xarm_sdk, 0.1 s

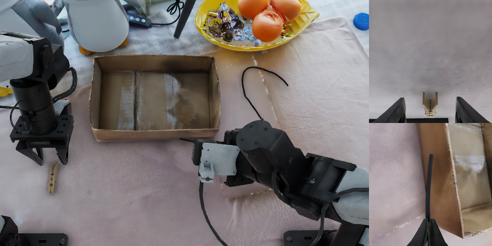R 196 -74 63, 49 50 -71, 85 -9 53, 3. L 181 256 22, -49 -1 -87, 2 -100 0, 46. Camera -2 25 709, 36 -6 -93, -1 -100 5
right.set_servo_cartesian([196.3, -74.1, 63.0, 143.5, -27.7, 103.2])
right.set_gripper_position(24)
left.set_servo_cartesian([180.8, 256.3, 21.8, -180.0, 29.3, 1.0])
left.set_gripper_position(394)

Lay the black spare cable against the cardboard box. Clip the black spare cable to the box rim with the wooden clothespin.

right.set_servo_cartesian([196.1, -74.3, 62.8, 143.7, -27.7, 103.0])
right.set_gripper_position(0)
left.set_servo_cartesian([171.1, 257.1, 16.1, -180.0, 30.7, 1.1])
left.set_gripper_position(395)
